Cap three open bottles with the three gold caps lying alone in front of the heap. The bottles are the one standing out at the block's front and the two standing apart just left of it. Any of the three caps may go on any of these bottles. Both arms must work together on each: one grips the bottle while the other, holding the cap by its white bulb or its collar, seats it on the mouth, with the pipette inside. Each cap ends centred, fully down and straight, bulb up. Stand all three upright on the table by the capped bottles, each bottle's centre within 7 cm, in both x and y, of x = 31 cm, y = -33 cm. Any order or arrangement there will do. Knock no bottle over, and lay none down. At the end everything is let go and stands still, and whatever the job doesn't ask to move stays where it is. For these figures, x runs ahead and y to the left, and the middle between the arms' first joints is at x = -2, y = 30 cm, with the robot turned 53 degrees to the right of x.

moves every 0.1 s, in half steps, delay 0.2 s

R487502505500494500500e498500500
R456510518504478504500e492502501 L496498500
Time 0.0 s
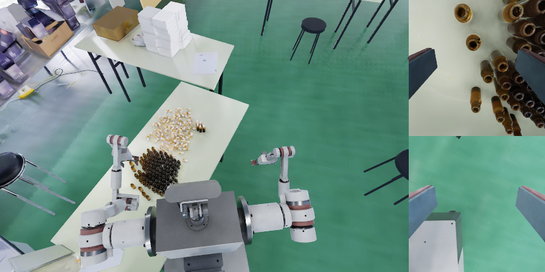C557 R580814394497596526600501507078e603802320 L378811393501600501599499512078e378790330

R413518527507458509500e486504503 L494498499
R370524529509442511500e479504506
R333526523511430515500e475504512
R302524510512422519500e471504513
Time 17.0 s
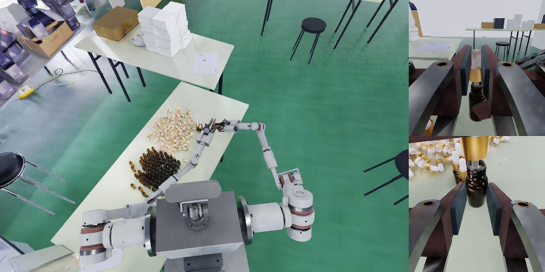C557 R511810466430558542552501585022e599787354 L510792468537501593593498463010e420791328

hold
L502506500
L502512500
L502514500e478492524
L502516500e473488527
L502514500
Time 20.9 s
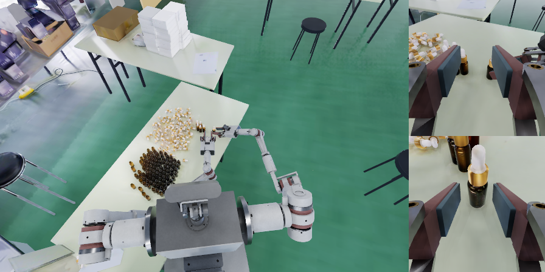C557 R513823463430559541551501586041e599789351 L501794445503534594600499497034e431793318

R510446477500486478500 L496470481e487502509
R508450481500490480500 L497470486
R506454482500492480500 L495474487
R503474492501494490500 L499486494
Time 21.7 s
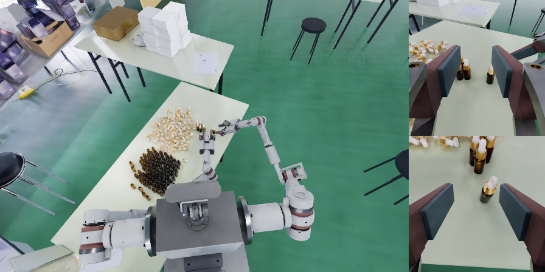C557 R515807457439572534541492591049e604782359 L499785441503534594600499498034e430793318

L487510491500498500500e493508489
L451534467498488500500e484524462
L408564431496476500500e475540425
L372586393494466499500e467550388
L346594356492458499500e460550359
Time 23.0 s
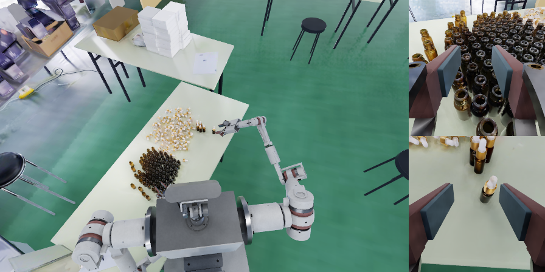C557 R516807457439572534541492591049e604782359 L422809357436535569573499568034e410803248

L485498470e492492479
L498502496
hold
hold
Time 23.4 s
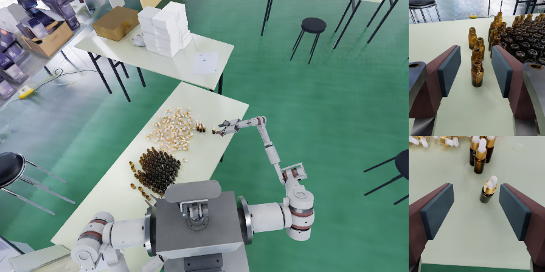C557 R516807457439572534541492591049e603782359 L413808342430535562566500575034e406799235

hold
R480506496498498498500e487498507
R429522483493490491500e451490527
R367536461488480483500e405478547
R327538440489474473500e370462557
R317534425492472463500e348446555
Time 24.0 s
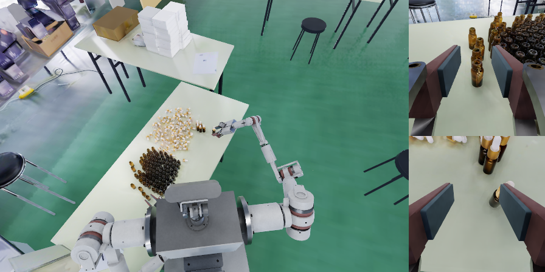C557 R506812454442577527536493593049e596780362 L413808342430535562566500575034e406799235

R331524421498470458500e339430546
R361510428505472454500e344424531
R397500443509480455500e362426516
R432490461512486465500e395438506
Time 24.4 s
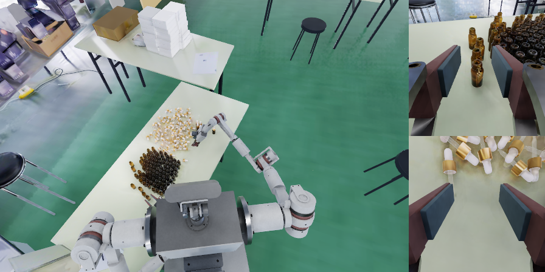C557 R471820439464592514514491599049e566769372 L413808342430535562566500575034e406799235

R462488478510492479500e442464500
R486496495505496492500e478486500
hold
hold
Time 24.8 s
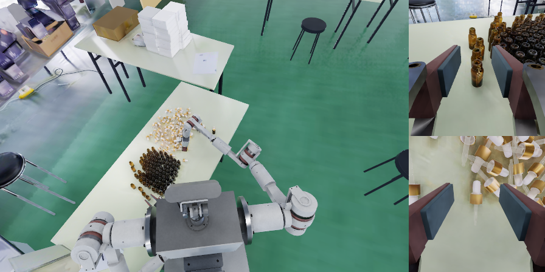C557 R458819431483597517502483598049e546758374 L413808342430535562566500575034e406799235

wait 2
R506504501500502500494 L498506502
R514508499500502500494 L498512502
R520512502500502500487 L496520504e518482466
R520516502498502500487 L493524505e524476458
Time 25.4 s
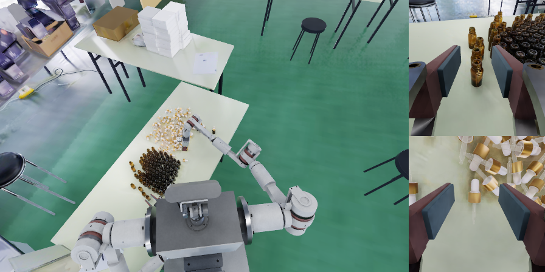C557 R460819432484597518503482598044e547759374 L413809342430535562566499575034e407798234

R522516502498502500487e508528485 L494528499
R522516502500502502492e508532481 L494526503
R510520497 L493526505e508490485
R506524501 L495524506e514488481
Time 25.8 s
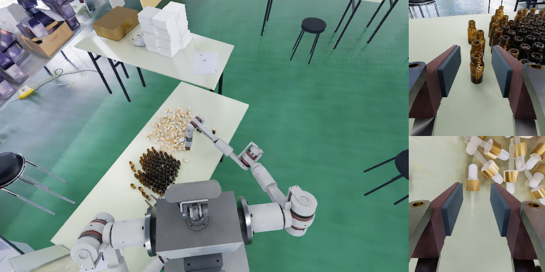C557 R464823433484597518505483598027e549762373 L411814343430535562566499575034e409796230

R500524504 L494526501
R496524504 L494526503
R498520502e485508486 L493526505
R498514502e485510486 L493524505
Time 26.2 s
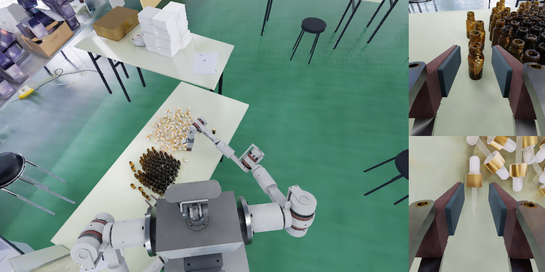C557 R465827433484597517505483598027e550765371 L410819344430535562566499575034e409795229

R495508491 L491520507e502496496
R498502484 L489518511e502498496
R498500482 L485514513
R500500482 L482508514
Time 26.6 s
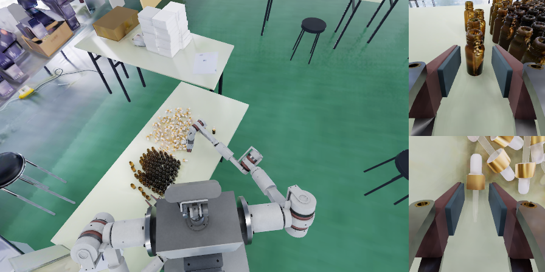C557 R465830433484597517504483598027e548767369 L409824346430535562566499575034e408796230

R500502482 L487504511
R500502484 L491500507
R489500491 L496500504
R480500498e473496489
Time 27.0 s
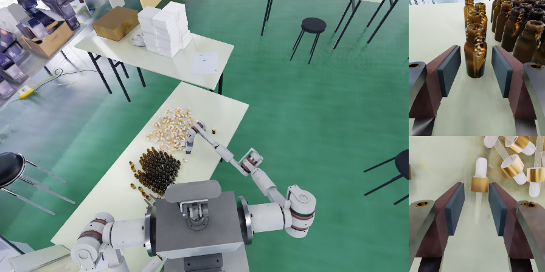C557 R464830429483597517504483598027e548769367 L406826348430535562566499575034e408796230

R476500500e469494489
R474500497
R476500500
R476500502
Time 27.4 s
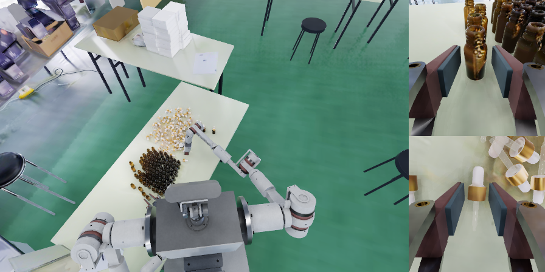C557 R461830428484597517505483598027e545768366 L406826349430535562566499575034e407796231

R486500503
R496500504
R498502504
R500502504
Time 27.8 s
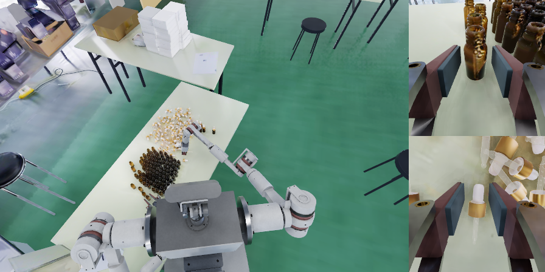C557 R457830428484597517504484599027e541766366 L406826349430535562566499575034e407796231

R500500502500502500494 L500500500500500500494
R500500500500502500494 L500500500500500500494
R500502500500500500487 L500500500500500500487
R500500500500500500488 L500500500500500500487
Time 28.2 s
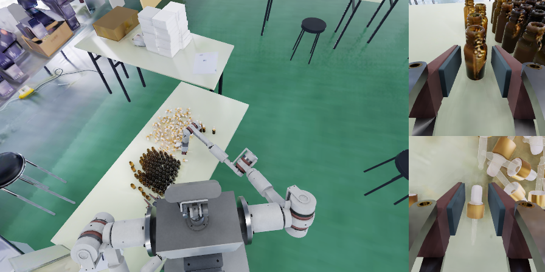C557 R457830429484597517505484599023e541766366 L406826349430535562566499575031e407796231

R500500500500500500490 L500500500500500500487
R500500500500500500493 L500500500500500500488
R500500500500500500494 L500500500500500500494
R500500500500500500495 L500500500500500500494
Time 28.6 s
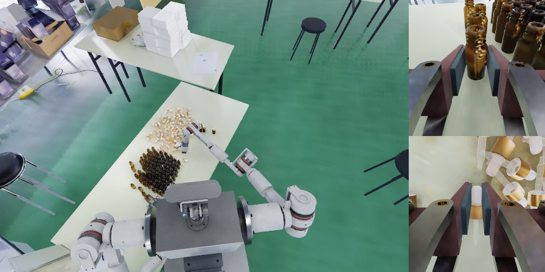C557 R457830429484597517505484599010e541766366 L406826349430535562566499575021e407796231

R500500500500500500495 L500500500500500500494
R504488502502500504504 L500480500500500500504
R508476505501502508500 L500462500
R536464524504504520500 L500438500
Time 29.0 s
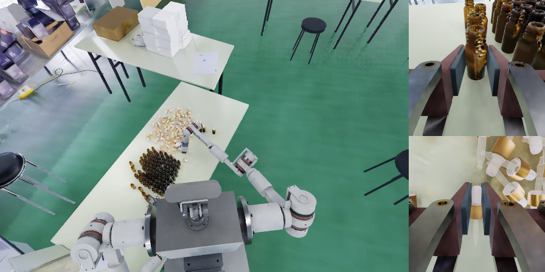C557 R457830429483597518505483598010e543767366 L406825349430535562566499575021e408796231

R560454538507506533500 L500420500
R568460541509508535500 L509424513502490500500
R561464536509506535500e588560467 L516434524500480500500
R552470527506506537500e573556457 L519446530500478498500
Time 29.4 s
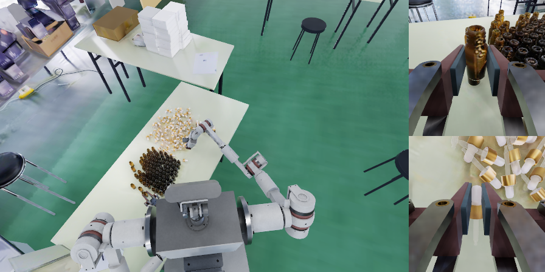C557 R466820435463590523513480597010e559776364 L405809349428534560564500577021e415796233

R542472522506508537500 L517454530502476498500
R527490511502506518500 L510476517500486498500e535510556
R512502503 L503494506e493512525
R500500500 L502496504
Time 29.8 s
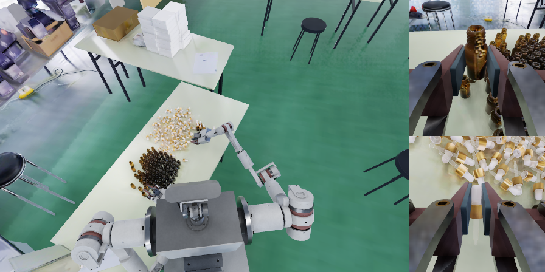C557 R475815440445578529522480595010e572785358 L409800355420535549552499586021e430796243

hold
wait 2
R509490507503502510500
R521480514506504523500
R530478517505504529500
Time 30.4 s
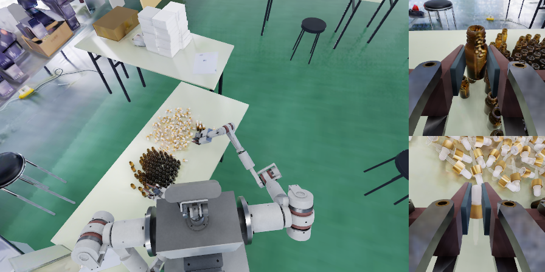C557 R474812440442576530522480595010e575787355 L409800355420535549552499586021e430797245

R534476518505506531500
R538476520505506531500
R536476520507506531500
R536476520507508533500
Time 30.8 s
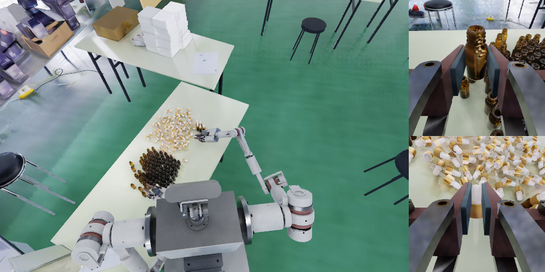C557 R481807445427559535530481594010e581793347 L409800355420535549552499586021e430797245

R534478518505506533500
R536478520505506533500
R536476520505506533500
R534476518505506531500
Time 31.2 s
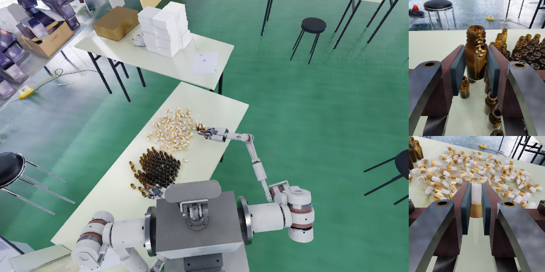C557 R487799449416536541538485591010e585798338 L409800355420535549552499586021e430797245

R534476520505506531500
R532476519505506533500
R532474519505506533500
R532474517505506533500
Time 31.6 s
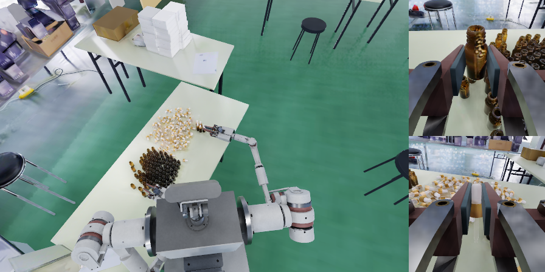C557 R494794453412515546544489589010e584800333 L409800355420535549552499586021e430797245

R534472520507506533500
R528476519505504531500
R524480517503504526500
R513490509501504514500
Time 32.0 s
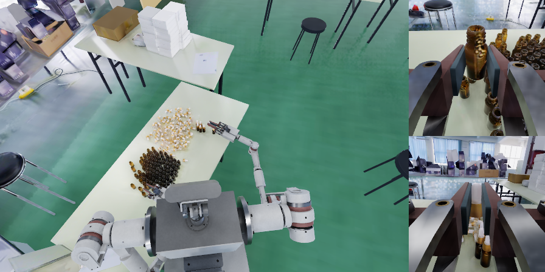C557 R502788458414491550550497586010e578801330 L409800355420535549552499586021e430797245

hold
hold
hold
hold
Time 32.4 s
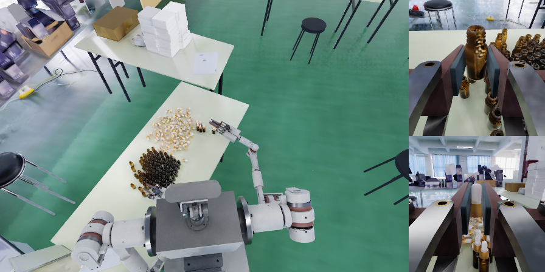C557 R504786459416483551552501586010e575800330 L409800355420535549552499586021e429798247

L507504513502504500500e494504503
L531508547502516498500e490510521
L563514593502530498500e487518547
L595516630506542499500e483526571
L625516655506550499500e477528592
L648516670506558499500e475526612
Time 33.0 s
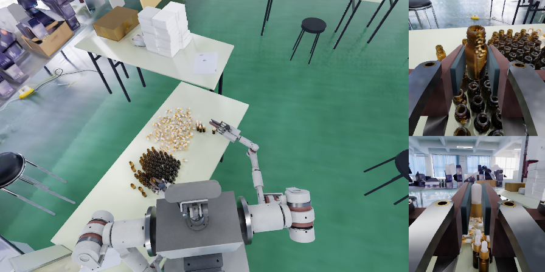C557 R504786459416483551552501586010e575800330 L423803374433535566569496572021e427801256

L666516673506564501500e470520624
L674516666506564505500e468512636
L673516656504562504500e468500643
L663518643501560506500e465488647
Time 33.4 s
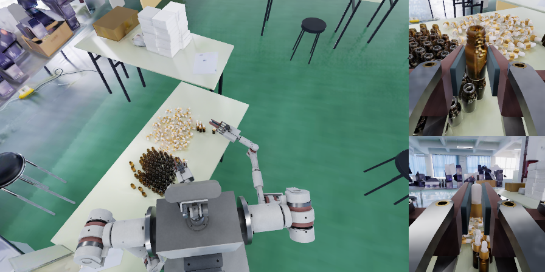C557 R504786459416483551552501586010e575800330 L460808411472532590595494531021e420804281

L642516629501556506500e464476643
L615512616501548506500e466466635
L588508605500540504500e469458626
L565502595498534504500e473452614
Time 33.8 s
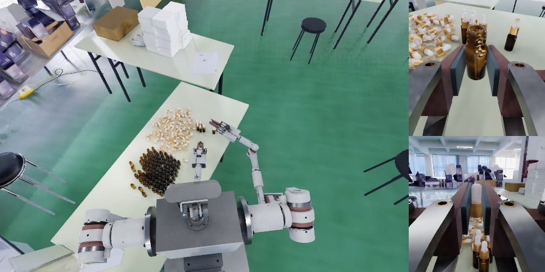C557 R504786459416483551552501586010e575800330 L490813435508532594600497492021e414802307

L544494583500528504500e474452596
L525490569500520502500e480458576
L513490552500512500500e487466553
L505492531500506500500e493480531
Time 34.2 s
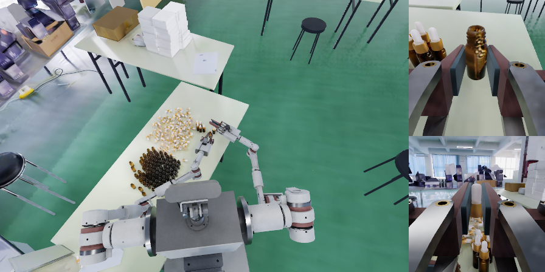C557 R504786459416483551552501586010e575800330 L505814456532534588594498466021e408792330

L501496512e497492512
hold
hold
hold
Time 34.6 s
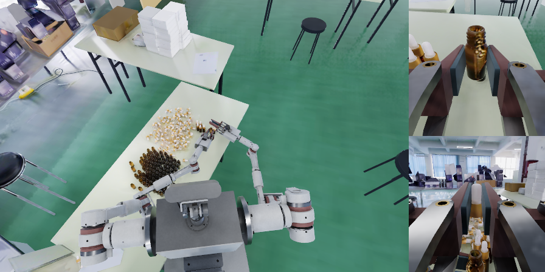C557 R504786459416483551552501586010e575800330 L505813459534534587593498464021e407789335

hold
R498512500e498500502
R496538498e494498501
R496542498e492498501
R498520500e496498504
hold
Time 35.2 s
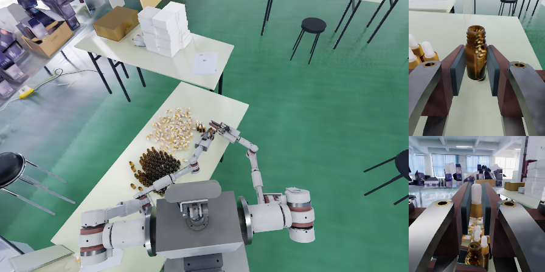C557 R504790459416483551552500585010e574800330 L505813459534534587593498464021e407789335

hold
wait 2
R500490500
R500482500
R500480498498498496500
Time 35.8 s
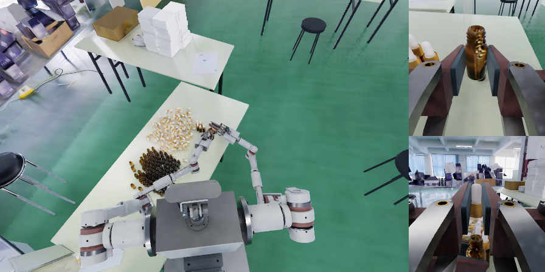C557 R504792459416483551552501585010e574800330 L505813459534534587593498464021e407789335

R502480498497498494500
R504486498497500492500
R502492496495500489500
R502496496497500494500
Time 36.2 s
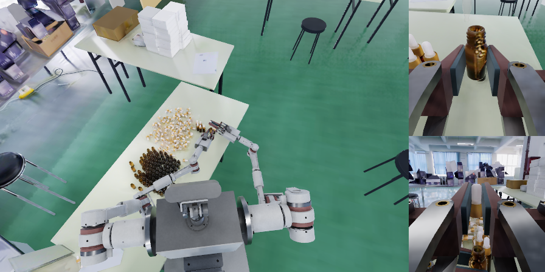C557 R504787458415487551551501586010e576801330 L505813459534534587593498464021e407789335

hold
hold
hold
hold
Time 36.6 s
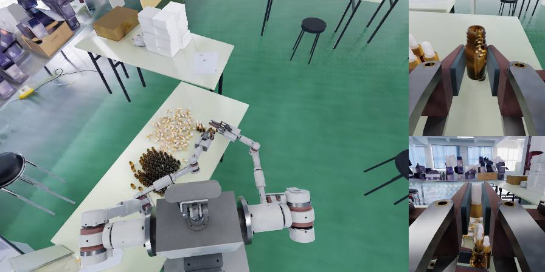C557 R504786458414490551551500586010e578801330 L505813459534534587593498464021e407789335

R502510502e500500500
R504530504e498500500
R504532502e496500500
R502514500e498500500
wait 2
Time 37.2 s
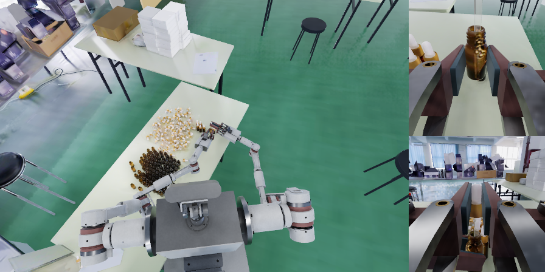C557 R505792459415491551552501586010e578801330 L505813459534534587593498464021e407789335

hold
hold
Re500500498
R496500498e498502496
R496500496e498502496
Re498502496
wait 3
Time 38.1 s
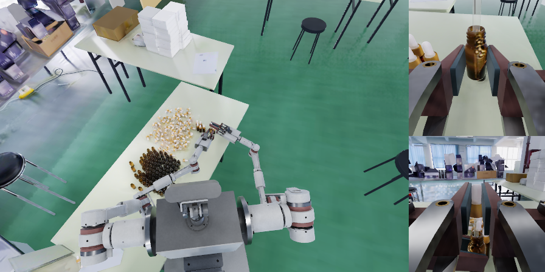C557 R505792458415491551551501586010e578801330 L505813459534534587593498464021e407789336

hold
R500508502e498500500
R498526502e496500500
R498530502e496500500
R500514500e498500500
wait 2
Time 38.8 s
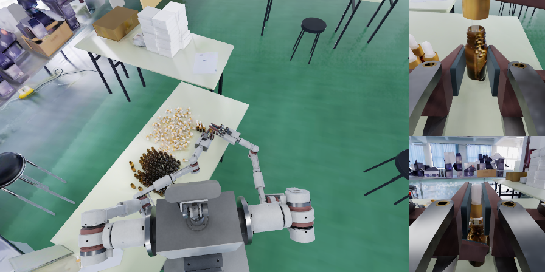C557 R504797458415491551552501586010e577801330 L505813459534534587593498464021e407789336

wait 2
R500506500
R500512502
R500514502 Le516514478
R500518500 Le521516474
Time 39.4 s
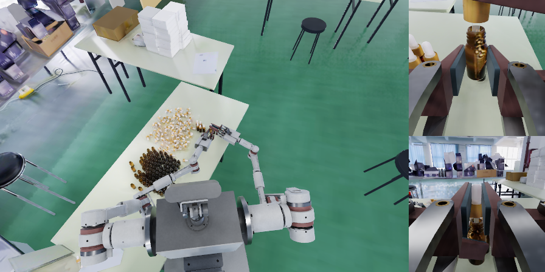C557 R504797458415491551552500586010e577801330 L505813459534534587593498464021e407789335

R500514500 L500504496
R500512500
R500508500
R500506500
